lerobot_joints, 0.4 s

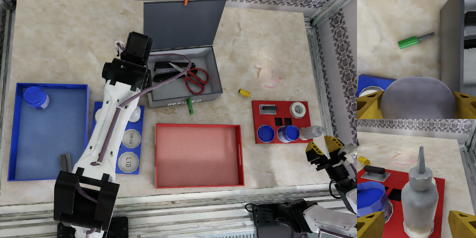R joints -67 89 18 17 -76 -53, 235 -446 80, 95 24 -21, 25 -97 1, 59. L joints -14 110 96 -59 -3 -20, 417 191 136, 30 -3 -95, 8 -100 5, 58. Camera 153 202 860, 20 -19 -96, -5 -98 19
{"right_j1.pos": -67.5, "right_j2.pos": 88.5, "right_j3.pos": 18.3, "right_j4.pos": 16.7, "right_j5.pos": -76.3, "right_j6.pos": -53.2, "right_grip.pos": 64, "left_j1.pos": -13.8, "left_j2.pos": 109.5, "left_j3.pos": 95.7, "left_j4.pos": -58.7, "left_j5.pos": -2.9, "left_j6.pos": -20.5, "left_grip.pos": 62}

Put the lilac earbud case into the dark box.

{"right_j1.pos": -67.5, "right_j2.pos": 88.5, "right_j3.pos": 18.3, "right_j4.pos": 16.7, "right_j5.pos": -76.3, "right_j6.pos": -53.2, "right_grip.pos": 65, "left_j1.pos": -19.8, "left_j2.pos": 119.7, "left_j3.pos": 112.9, "left_j4.pos": -69.7, "left_j5.pos": -5.2, "left_j6.pos": -29.0, "left_grip.pos": 18}
